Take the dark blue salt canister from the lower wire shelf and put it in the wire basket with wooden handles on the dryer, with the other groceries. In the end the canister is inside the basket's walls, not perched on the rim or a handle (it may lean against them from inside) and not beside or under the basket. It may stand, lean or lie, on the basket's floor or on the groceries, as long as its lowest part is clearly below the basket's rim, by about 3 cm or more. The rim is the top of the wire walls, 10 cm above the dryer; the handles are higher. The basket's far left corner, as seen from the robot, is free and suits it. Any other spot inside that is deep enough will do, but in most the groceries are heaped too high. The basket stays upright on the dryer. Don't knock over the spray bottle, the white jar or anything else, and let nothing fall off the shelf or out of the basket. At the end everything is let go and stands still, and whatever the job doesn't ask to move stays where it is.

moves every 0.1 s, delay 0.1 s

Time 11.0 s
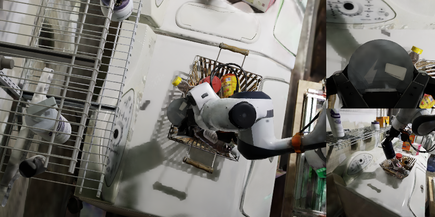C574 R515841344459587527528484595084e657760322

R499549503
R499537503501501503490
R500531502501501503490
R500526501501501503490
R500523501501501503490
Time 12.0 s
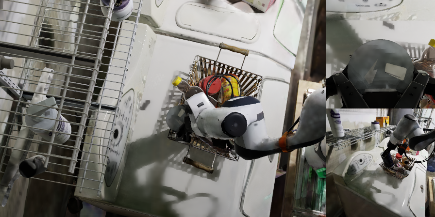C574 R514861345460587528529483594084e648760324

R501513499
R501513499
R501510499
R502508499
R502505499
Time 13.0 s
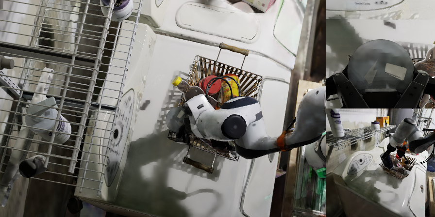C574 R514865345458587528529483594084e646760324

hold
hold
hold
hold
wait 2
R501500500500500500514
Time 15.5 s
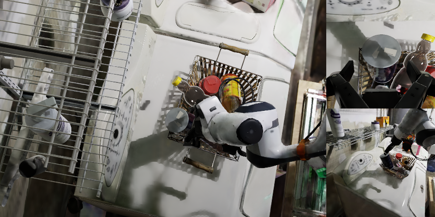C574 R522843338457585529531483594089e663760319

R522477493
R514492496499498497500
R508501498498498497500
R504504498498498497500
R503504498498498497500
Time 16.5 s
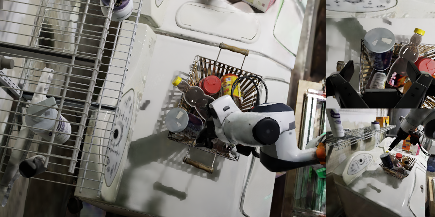C574 R528838336458586528529484594089e672762318

hold
hold
hold
hold
hold
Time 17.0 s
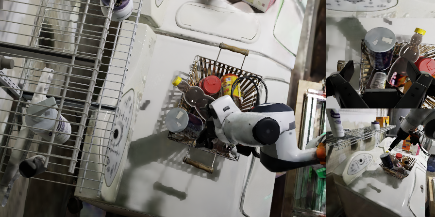C574 R528838336458586528529484594089e672762319

hold
hold
hold
hold
hold
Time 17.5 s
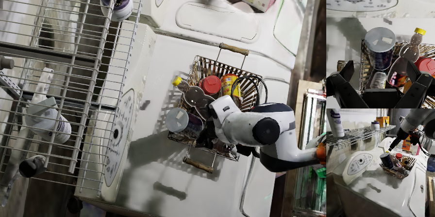C574 R528838336458586528529484594089e672762319

hold
hold
hold
hold
hold
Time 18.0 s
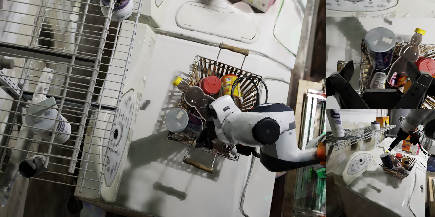C574 R528838336458586528529484594089e672762319

done
